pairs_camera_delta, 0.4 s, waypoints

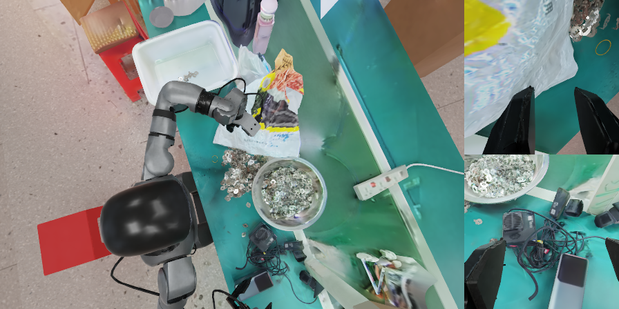R 75 390 603, 62 -41 68, 64 76 -13, 80. L 3 -97 764, -4 31 95, -60 75 -27, 30. Camera 875, 0 -18 -98

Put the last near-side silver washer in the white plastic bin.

R: position x=+0 y=+0 z=+0 rotation rx=+0.0 ry=+0.0 rz=+0.0 | L: position x=+13 y=+160 z=+12 rotation rx=-15.3 ry=+15.7 rz=+21.0 grip=+1
